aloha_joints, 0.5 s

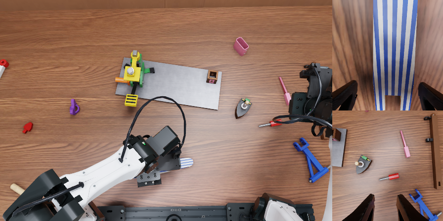R joints -17 69 72 -66 -7 -11, 272 -316 231, 46 -4 -89, -8 -100 0, 27. L joints -50 86 42 -44 -2 34, 151 79 27, 4 -1 -100, -99 -12 -4, 69. Camera 27 32 912, 33 -1 -95, -2 -100 0
[-0.874, 1.496, 0.731, -0.765, -0.042, 0.588, 0.74, -0.297, 1.207, 1.248, -1.152, -0.122, -0.196, 0.29]

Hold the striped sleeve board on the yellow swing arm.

[-0.865, 1.513, 0.693, -0.740, -0.030, 0.589, 0.75, -0.297, 1.207, 1.248, -1.152, -0.122, -0.196, 0.29]
